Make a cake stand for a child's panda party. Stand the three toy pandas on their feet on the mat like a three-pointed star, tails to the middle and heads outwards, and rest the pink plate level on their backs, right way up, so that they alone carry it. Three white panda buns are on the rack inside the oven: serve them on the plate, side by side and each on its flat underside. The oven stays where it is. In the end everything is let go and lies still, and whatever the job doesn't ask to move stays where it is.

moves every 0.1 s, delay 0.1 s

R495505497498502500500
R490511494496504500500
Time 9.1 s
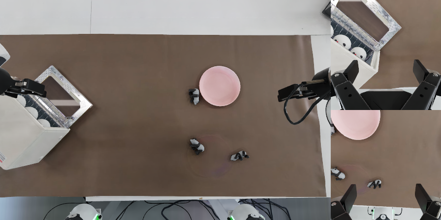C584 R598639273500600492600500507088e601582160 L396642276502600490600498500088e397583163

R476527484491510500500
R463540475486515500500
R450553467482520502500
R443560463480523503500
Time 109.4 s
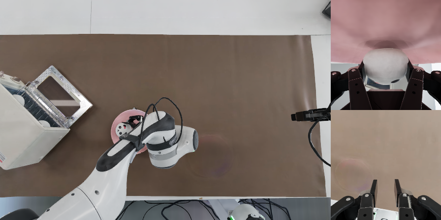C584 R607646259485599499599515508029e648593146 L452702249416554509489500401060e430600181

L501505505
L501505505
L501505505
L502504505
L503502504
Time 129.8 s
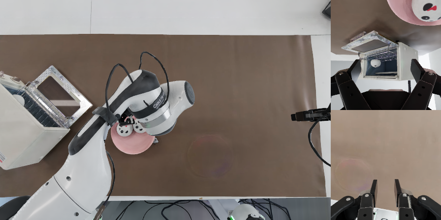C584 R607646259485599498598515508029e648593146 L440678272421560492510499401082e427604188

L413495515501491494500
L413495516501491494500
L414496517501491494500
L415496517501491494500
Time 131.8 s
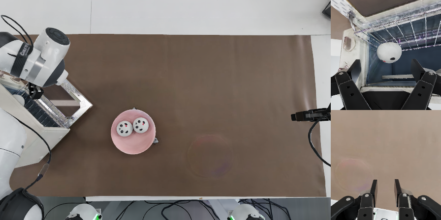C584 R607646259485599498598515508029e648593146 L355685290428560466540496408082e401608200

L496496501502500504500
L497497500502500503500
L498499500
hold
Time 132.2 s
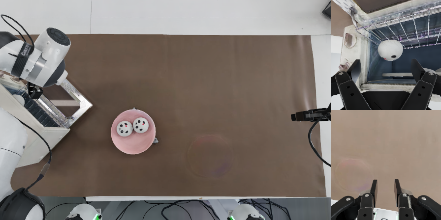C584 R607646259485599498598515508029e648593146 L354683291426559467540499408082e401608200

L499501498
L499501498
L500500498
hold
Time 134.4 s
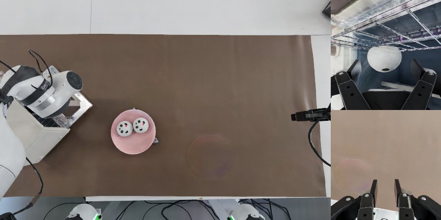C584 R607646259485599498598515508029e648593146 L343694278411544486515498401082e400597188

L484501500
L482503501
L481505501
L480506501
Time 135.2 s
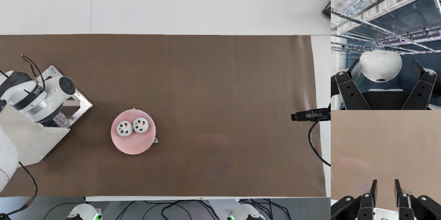C584 R607646259485599498598515508029e648593146 L335696276411544486514498401082e398596188

L493501505
L495501506
L495500506
L495500506
L495501506
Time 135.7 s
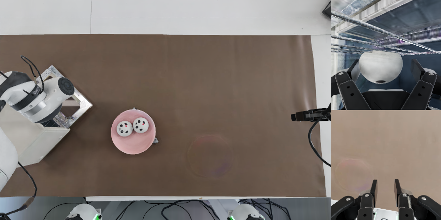C584 R607646259485599498599515508029e648593146 L334696276411544487514499401082e398596188

L496501505
L498501505
L499501505
L500501505
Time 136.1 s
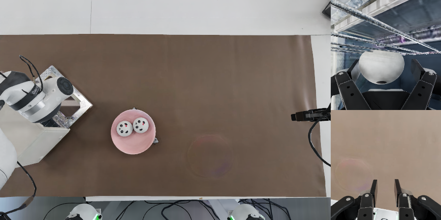C584 R607646259485599498599515508029e648593146 L333696277411544487515499401082e398597188

L500500503
hold
hold
L501499498
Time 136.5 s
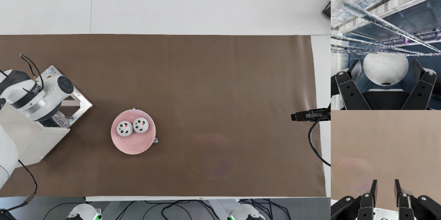C584 R607646259485599498599515508029e648593146 L333697278411544487515500401082e398597189

L501498498
L501498498
L501498498
L501498498
L501499498
L501499499
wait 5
L501499499500500499460
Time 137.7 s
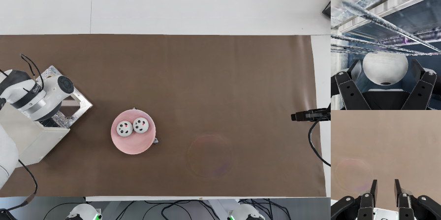C584 R607646259485599498599515508029e648593146 L333697278411543486515500401082e398597189

L500499499500500499460
L500499499500500499460
L500499499500500499460
L500500499500500499460
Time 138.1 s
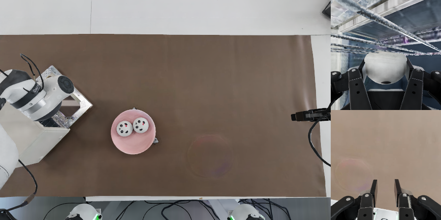C584 R607646259485599498599515508029e648593146 L333697278411543486515500401060e398597189

L500500499500500499460
L500501498500500499460
hold
L500501498
L500502498
L500502498
L500502498
L501502498
L501502499
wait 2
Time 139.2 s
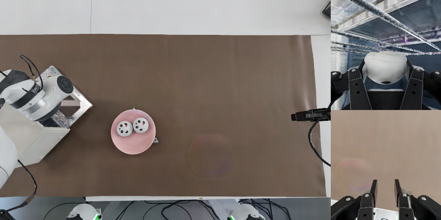C584 R607646259485599498599515508029e648593146 L333697278411544486515500401060e398597189

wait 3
L501497501
L502494502
L516489507
L530485513
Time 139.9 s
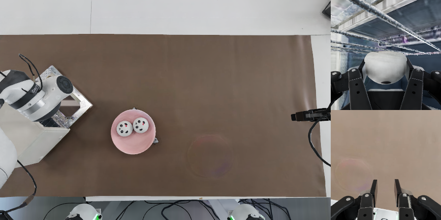C584 R607646259485599498599515508029e648593146 L334696278412545487515500401060e398597188

L548482521
L560479529499498502490
L566478541499494503490
L566479552499491503490
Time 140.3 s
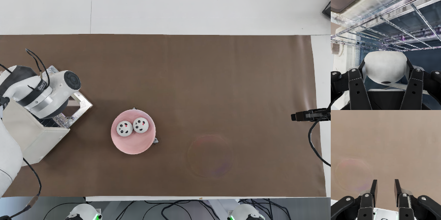C584 R607646259485599498599515508029e648593146 L349690282413547487515500401060e402598189

L570487541499497503490
L574496525499505502490
L576503497499514502490
L577502474500521502490
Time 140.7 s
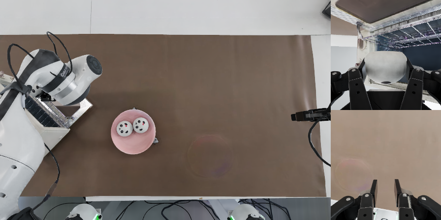C584 R607646259485599498599515508029e648593146 L372686291413547490511499401060e408600191

L574497458501525501490
L571492450503529501490
L568489446504531501490
L566489446504531501490
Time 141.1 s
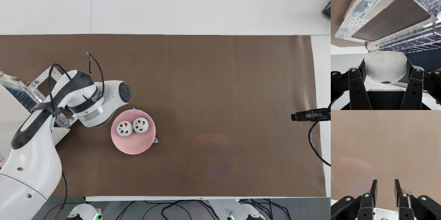C584 R607646259485599499599515508029e648593146 L397688280414550511485496401060e412592179

L566491447504531501490
L567493450504531501490
L568494452504531500490
L569494454504531500490
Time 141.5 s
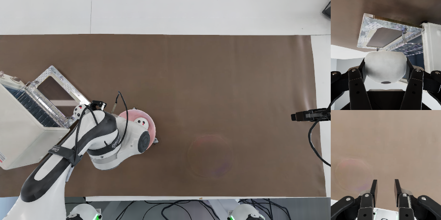C584 R607646259485599499599515508029e648593146 L419687264423552537455496411060e411584160

L570493456504531499490
L571492457504531499490
L572491457504531499490
L572490458503531499490
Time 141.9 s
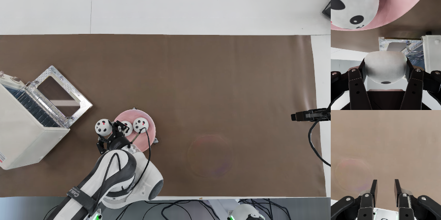C584 R607646259485599499599515508029e648593146 L442687249439554558430498429060e409580146

L572491459502531500490
L571492460502530500490
L553505474502523501490
L535518487503516501490
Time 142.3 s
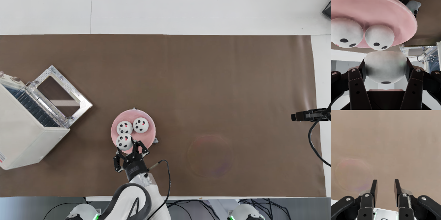C584 R607646259485599499599515508029e648593146 L463687235459555573412499452060e408580138

L517526500502509501490
L509532507502504499490
L508529510
L509523512
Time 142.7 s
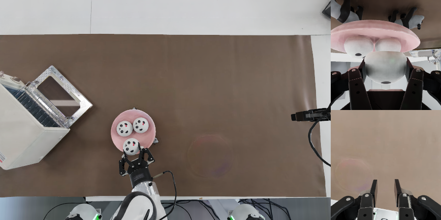C584 R607646259485599499599515508029e648593146 L465694233464554576409498458060e409580139

L509518513
L510513514502500498490
L510510514502500498490
L511509515502500497490
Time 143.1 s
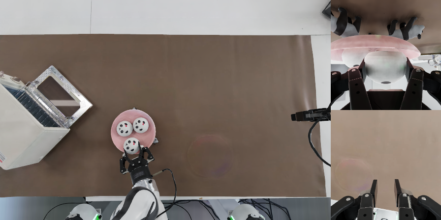C584 R607646259485599499599515508029e648593146 L464698234463554576409497458060e411580143

L512509515503500497490
L512509515503500497490
L512509515502500497490
L512509515502500498490
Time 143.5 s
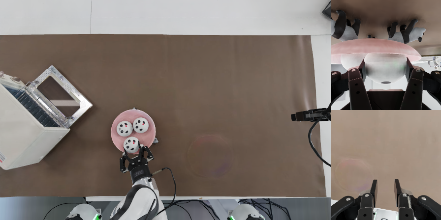C584 R607646259485599499599515508029e648593146 L463700234463554576409497458060e412581144

L512507514502500498490
L513505514502500497490
L513504513503500497490
L513503513503501497490
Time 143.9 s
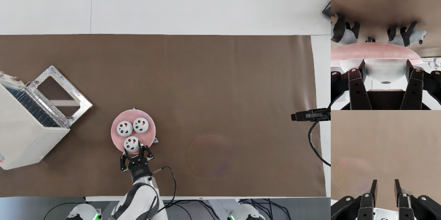C584 R607646259485599499599515508029e648593146 L463701235463554576409497458060e413581146

L512503513503501497490
L512503512502500498490
L510503510
L508503507
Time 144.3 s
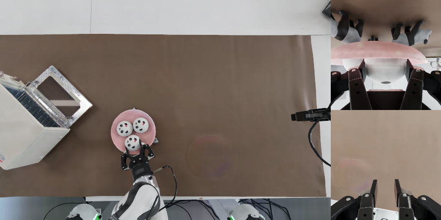C584 R607646259485599499599515508029e648593146 L465701237465554577409499459060e414581147

L504502504
hold
L499497499
L498495498
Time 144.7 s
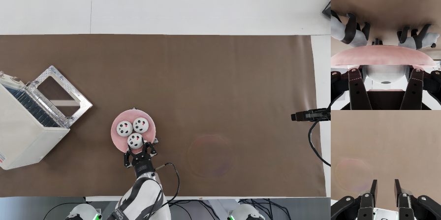C584 R607646259485599499599515508029e648593146 L467703239465554576409500458060e415582150

L499495498
L499496498
L499496498
L500496498
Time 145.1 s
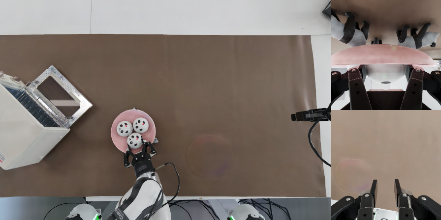C584 R607646259485599499599515508029e648593146 L467703239464554576409499458060e415582150

L499496498
L499497498
L499497498
L498498498
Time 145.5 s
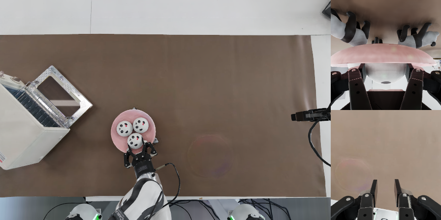C584 R607646259485599499599515508029e648593146 L467702238465553577409500458060e415582150

L498499498
L497500498
L497501498
L497501498
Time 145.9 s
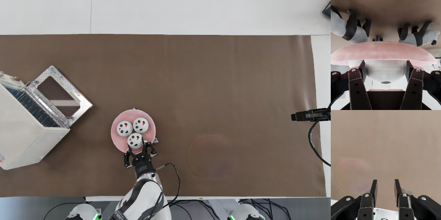C584 R607646259485599499599515508029e648593146 L467702238465553577409500458060e415582149

L498501498
hold
hold
hold
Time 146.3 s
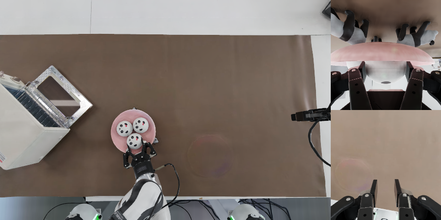C584 R607646259485599499599515508029e648593146 L466702238464553577409499458060e415582149

L500500500500500499516
L500501500500500499516
L500501500500500499516
L500501500500500499510
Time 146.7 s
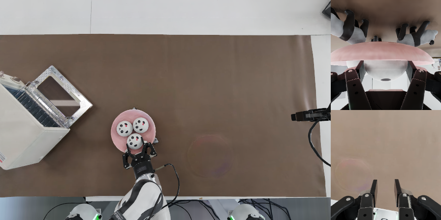C584 R607646259485599499599515508029e648593146 L466702238464553577409500458076e415582149

hold
hold
hold
hold
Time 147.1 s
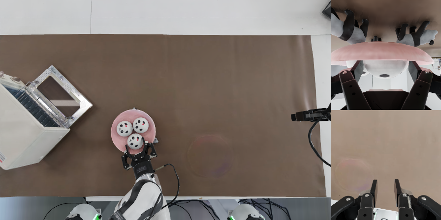C584 R607646259485599499599515508029e648593146 L466702238465553577409500458076e415582149

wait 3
L501499499
L502498498
L504494492
L506491487
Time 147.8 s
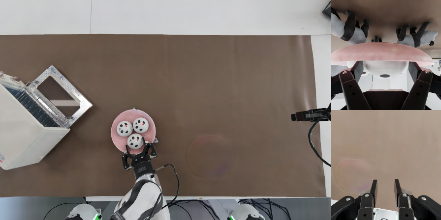C584 R607646259485599499599515508029e648593146 L467702238465553577409501459076e414581148

L509480476
L510470466
L504451466500500502512
L497436469500501503512
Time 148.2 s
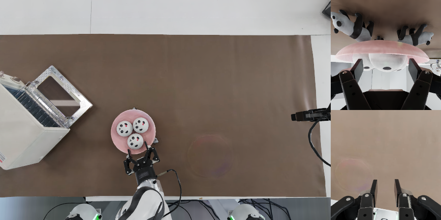C584 R607646259485599499599515508029e648593146 L471696231466554577409503458077e411580141

L491434475500501503511
L487439480500501503500
L487456484500500503500
L489472487499500503500
